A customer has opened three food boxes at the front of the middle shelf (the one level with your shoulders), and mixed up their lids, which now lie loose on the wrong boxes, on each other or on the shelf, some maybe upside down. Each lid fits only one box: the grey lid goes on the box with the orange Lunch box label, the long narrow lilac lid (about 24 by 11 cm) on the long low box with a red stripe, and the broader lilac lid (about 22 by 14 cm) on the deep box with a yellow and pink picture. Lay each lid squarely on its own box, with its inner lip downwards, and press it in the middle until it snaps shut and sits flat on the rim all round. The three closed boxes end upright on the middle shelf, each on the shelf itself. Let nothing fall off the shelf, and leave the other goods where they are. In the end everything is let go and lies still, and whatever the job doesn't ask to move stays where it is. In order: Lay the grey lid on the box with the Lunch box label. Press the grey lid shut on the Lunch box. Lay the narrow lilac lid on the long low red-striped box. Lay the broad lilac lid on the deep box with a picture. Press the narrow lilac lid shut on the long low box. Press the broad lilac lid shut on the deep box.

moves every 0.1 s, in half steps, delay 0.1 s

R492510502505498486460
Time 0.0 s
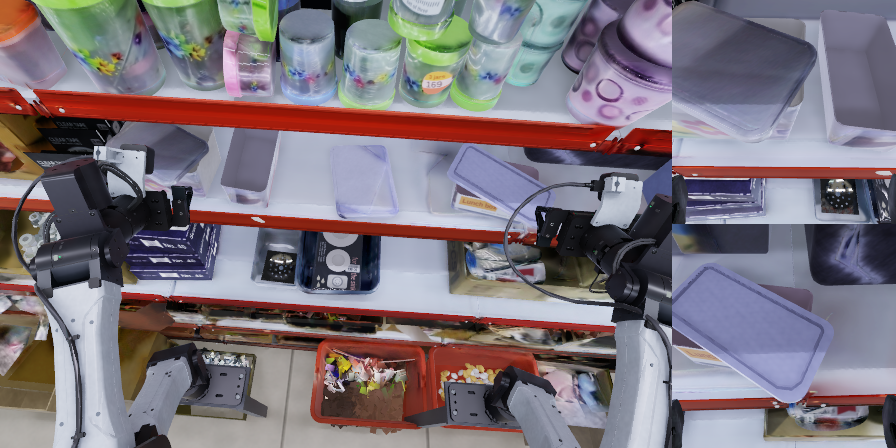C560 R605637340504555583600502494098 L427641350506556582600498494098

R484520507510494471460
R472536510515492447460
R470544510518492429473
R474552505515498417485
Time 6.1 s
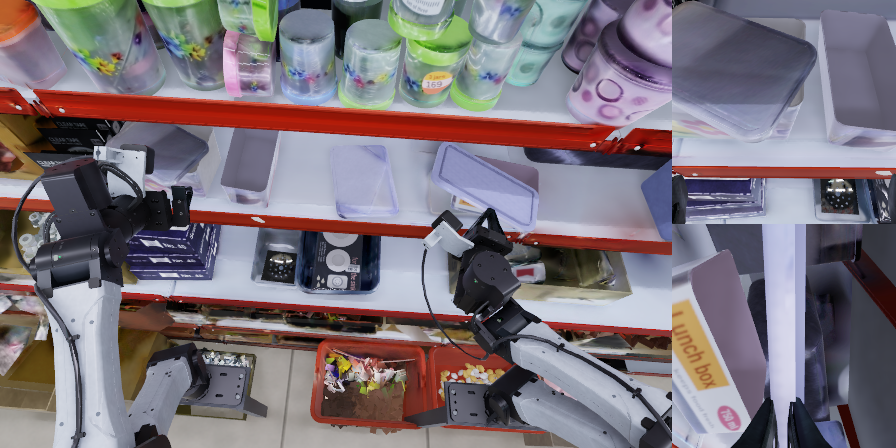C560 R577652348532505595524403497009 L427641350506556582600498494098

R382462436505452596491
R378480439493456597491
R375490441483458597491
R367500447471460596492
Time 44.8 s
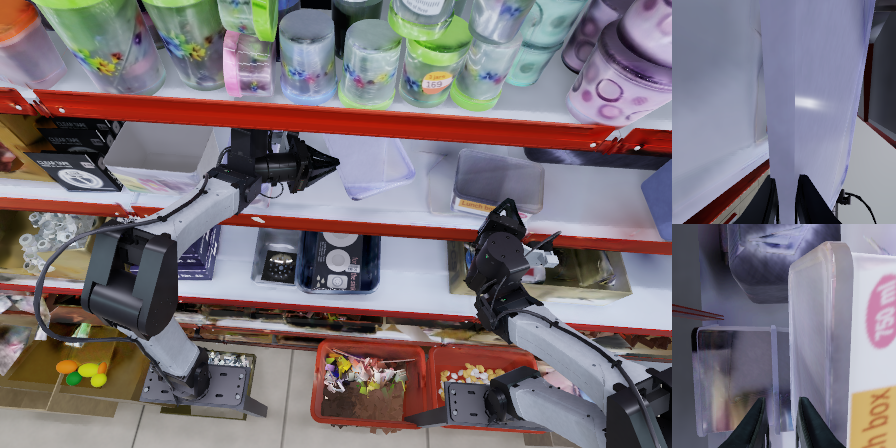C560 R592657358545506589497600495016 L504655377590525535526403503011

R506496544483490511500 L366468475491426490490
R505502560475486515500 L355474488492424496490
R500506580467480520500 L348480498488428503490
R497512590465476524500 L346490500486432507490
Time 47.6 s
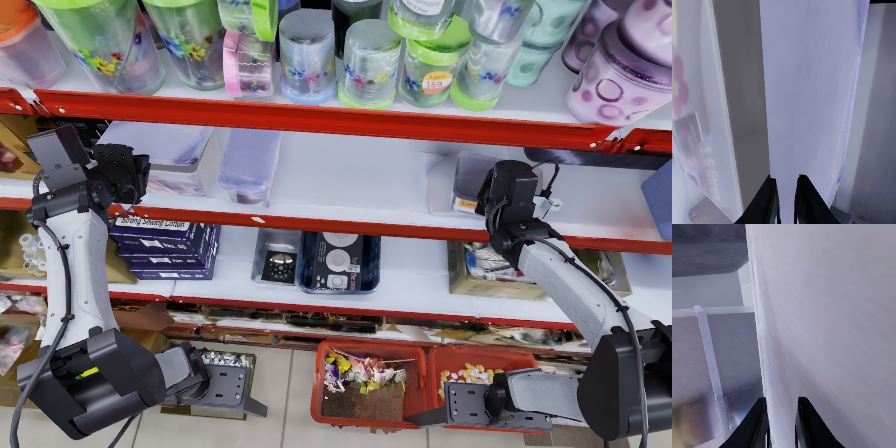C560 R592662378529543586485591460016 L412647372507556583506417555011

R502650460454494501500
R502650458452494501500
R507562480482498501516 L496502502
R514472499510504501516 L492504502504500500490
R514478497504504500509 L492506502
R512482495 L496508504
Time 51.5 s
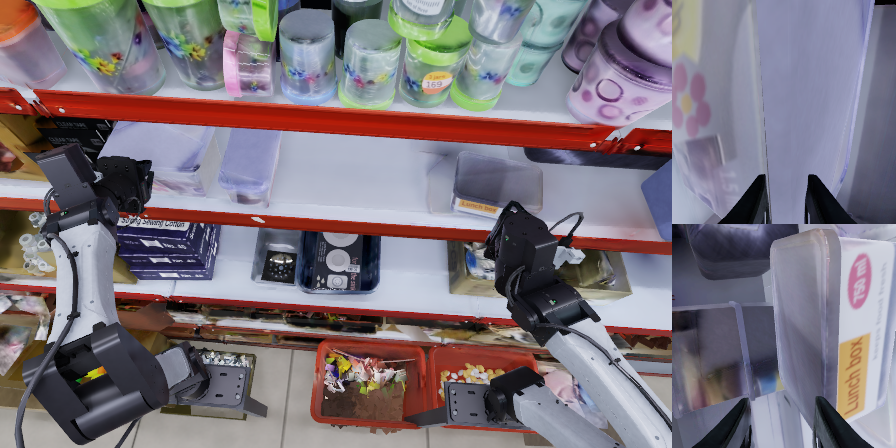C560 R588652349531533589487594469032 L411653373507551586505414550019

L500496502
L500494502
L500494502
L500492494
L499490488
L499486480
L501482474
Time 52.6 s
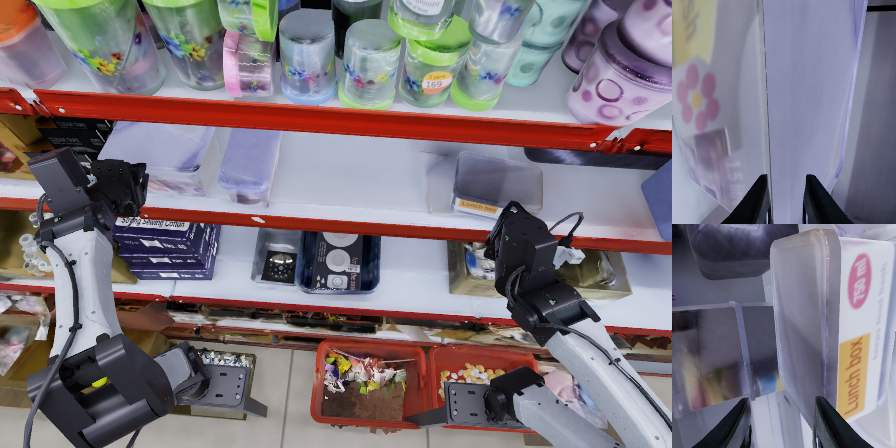C560 R588652349531533589487594469032 L410651370506550586505413550018

L506498496
L506498496
L504498496
L502498496
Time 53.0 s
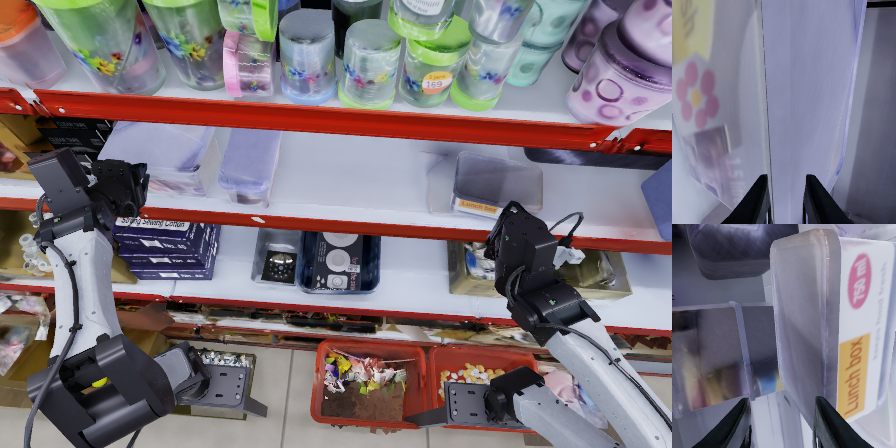C560 R588652349531533589487594469032 L410651369507550586506413550018

hold
hold
hold
hold
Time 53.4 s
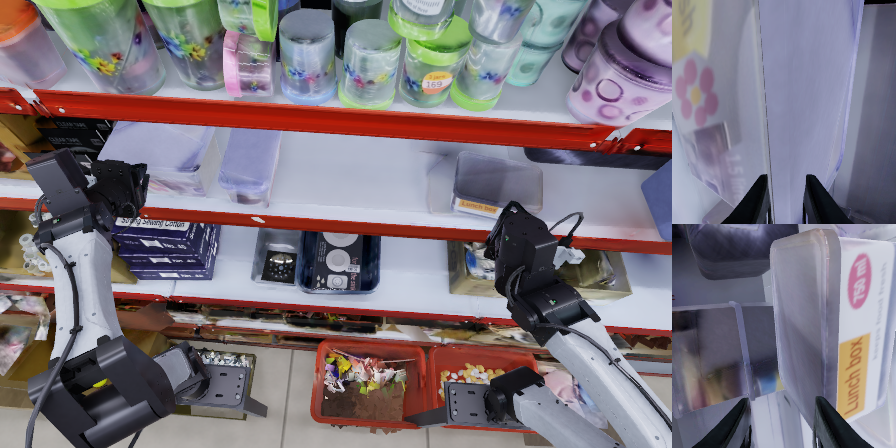C560 R588652349531533589487594469032 L411651369508550586506413549018

hold
L500486498
L500472494
L500454502502500502500
L499428514508502506500
L500432538516500507500
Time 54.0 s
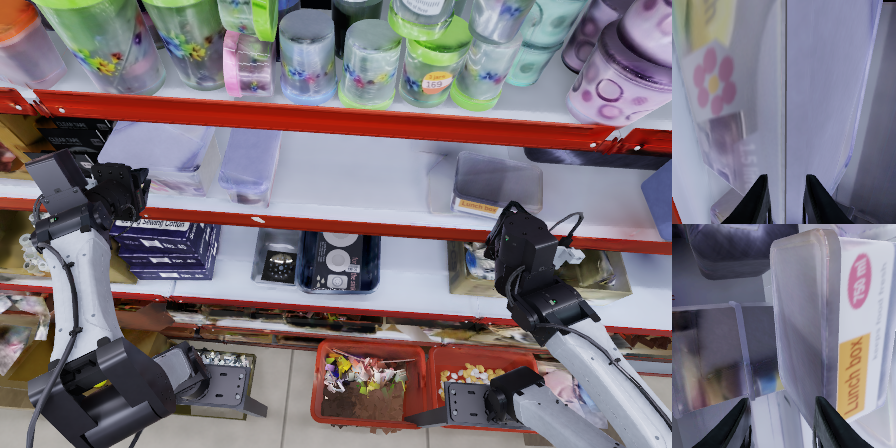C560 R588652349531533589487594469032 L411651367509553584504415553018

L501452558518496505500
L501482586522490499500
L502500606524484495500
L501524594516482491500
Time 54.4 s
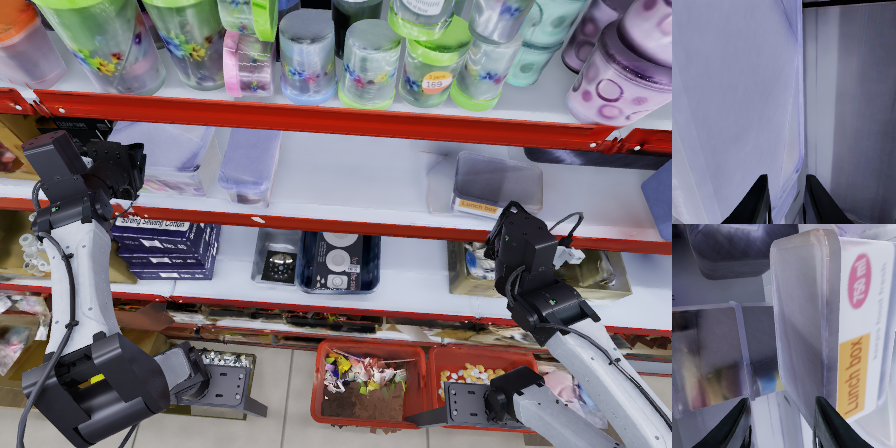C560 R588652349531533589487594469032 L411641377507539592509408538018

L498548576505480486500
L495548546499484488500
L493544526498488492500
L495558512492490492500
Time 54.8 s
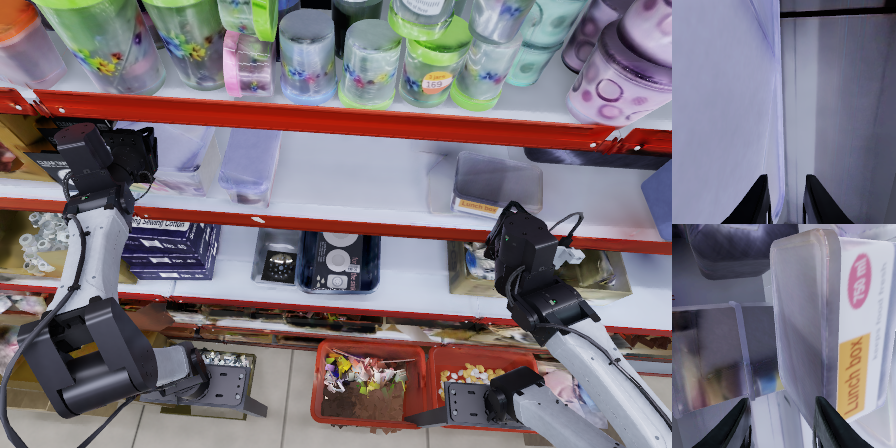C560 R588652349531533589487594469032 L412646387503533594505406532018

L498574508486492493500
L500598504475492489500
L500616500467492488500
L501656490455490484500
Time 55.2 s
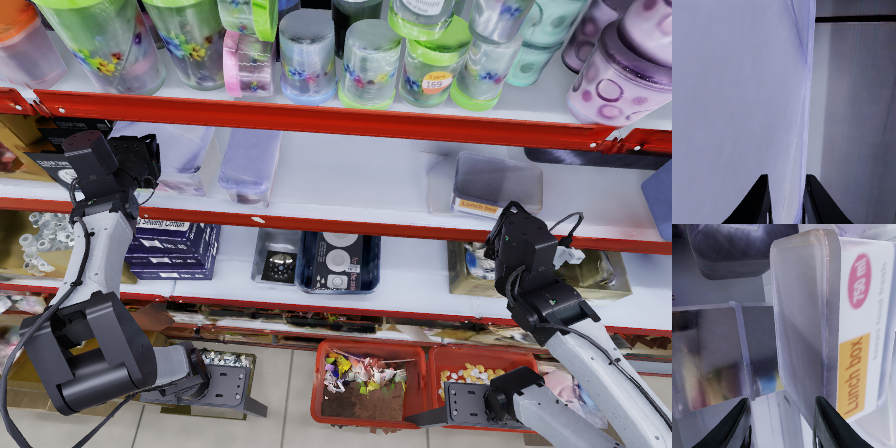C560 R588652349531533589487594469032 L411650387501534594503406534018

L503696478443490483500
L503686478445490483500
L503664480451492487500
L503664480451492487500
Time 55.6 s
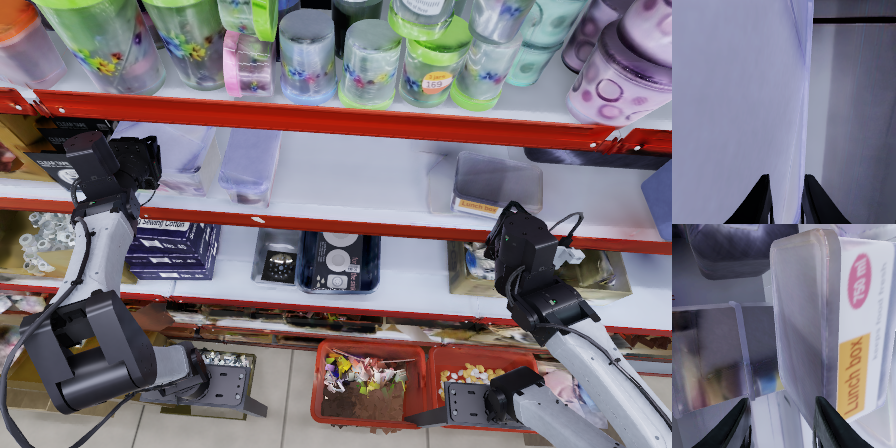C560 R588652349531533589487594469032 L411651387501535594502406535017

L503664480451492487500
L503664480451492487500
L503664480451492487500
L503664480451492487500
L503664480451492487500
L504562496482494495515
L503460514512498503515
L503470512506498500509
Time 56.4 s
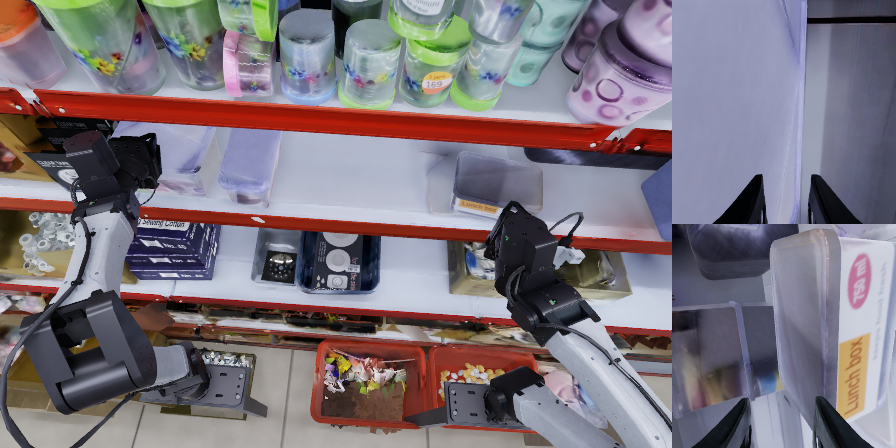C560 R588652349531533589487594469032 L411650388501533594503406533026

L503480510
L497472490
L490466470
L487458439
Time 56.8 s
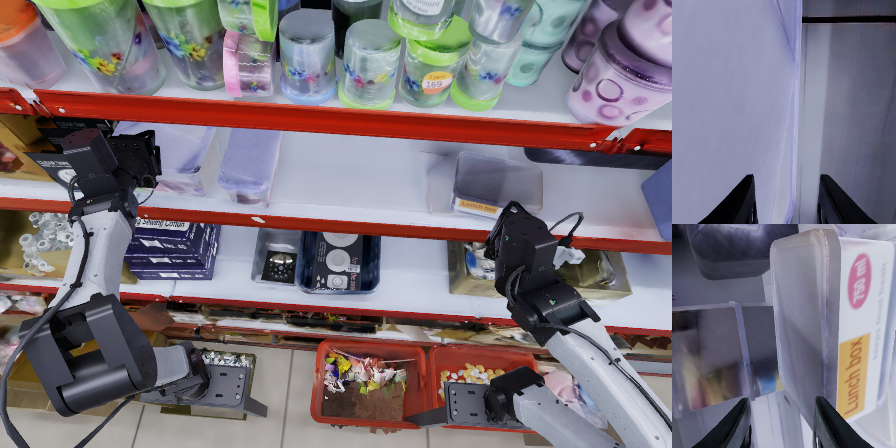C560 R588652349531533589487594469032 L411649386501535594502406535031

L481452415506498502500
L484460399506500504500
L488470396504504504500
L493482416502506502500
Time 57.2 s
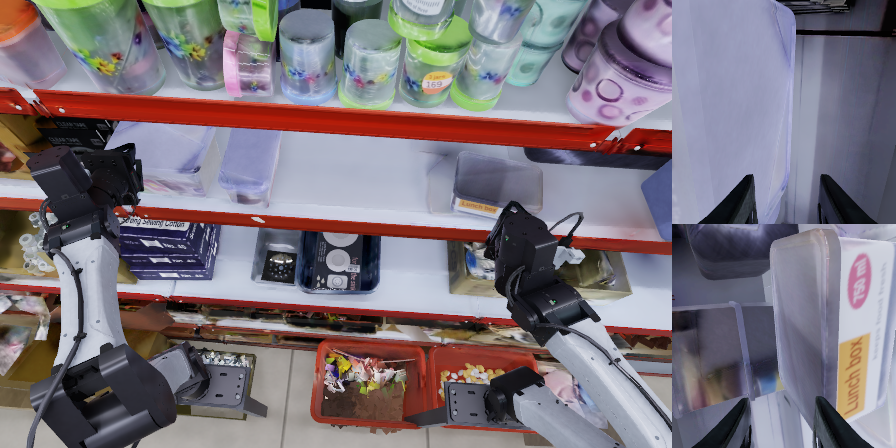C560 R588652349531533589487594469032 L407643371498535594500406535031

L496486434504508502500
L504492468502508502500
L507498490502508502500
L508500502500506502500
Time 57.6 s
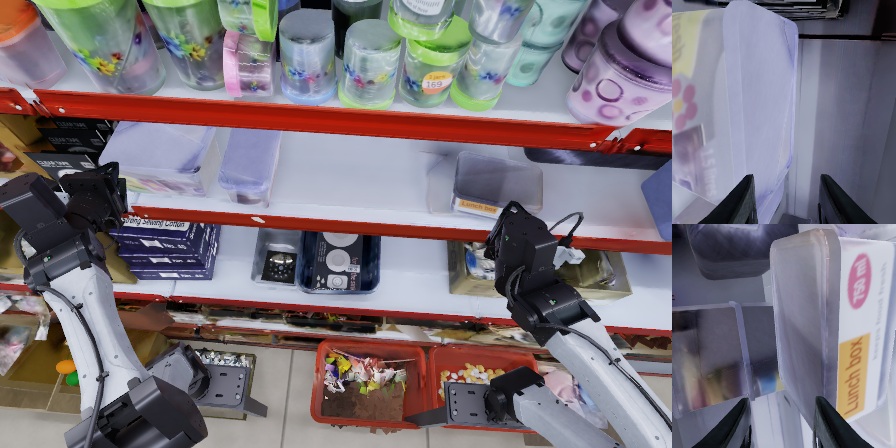C560 R588652349531533589487594469032 L406640360498534594501406534031

L502502502
hold
hold
hold
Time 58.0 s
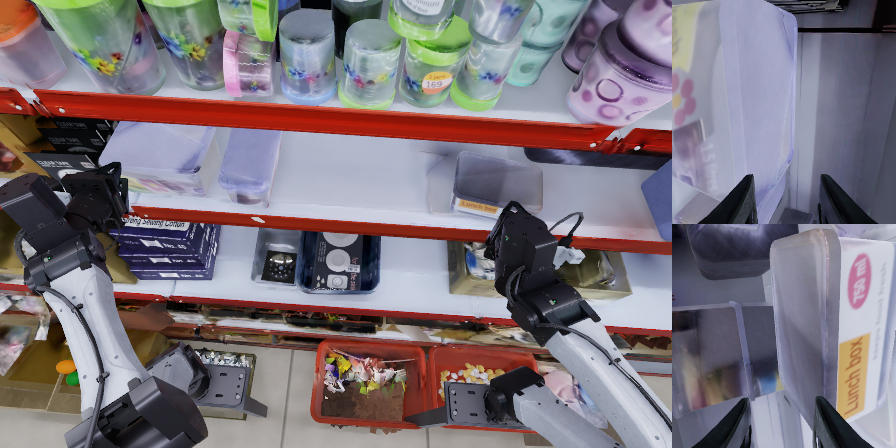C560 R588652349531533589487594469032 L406640360499533594502406533031

hold
hold
hold
hold
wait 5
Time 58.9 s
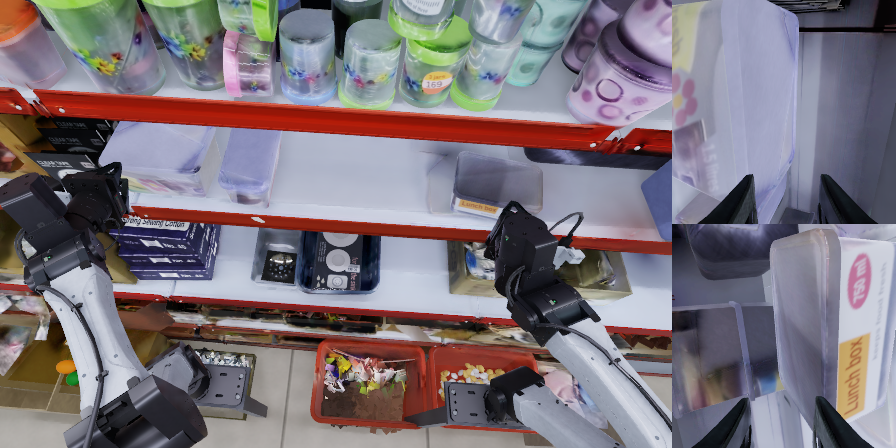C560 R588652349531533589487594469032 L406641360500534594502406534031

hold
hold
hold
hold
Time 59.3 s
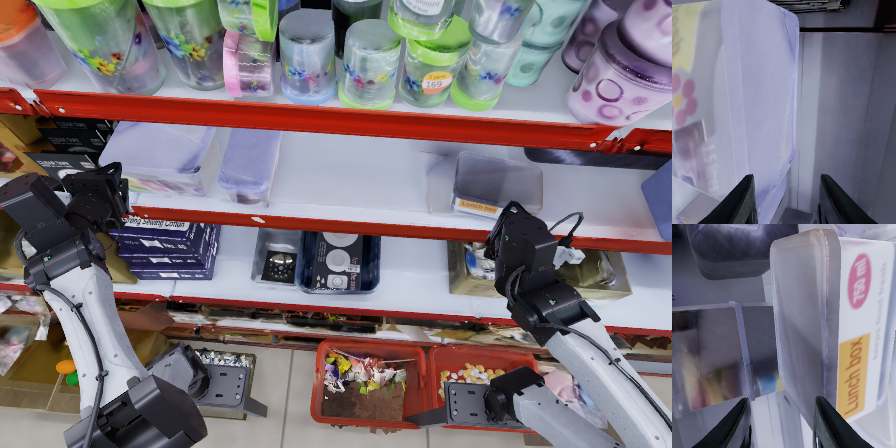C560 R588652349531533589487594469032 L406641360500534594502406534031

done
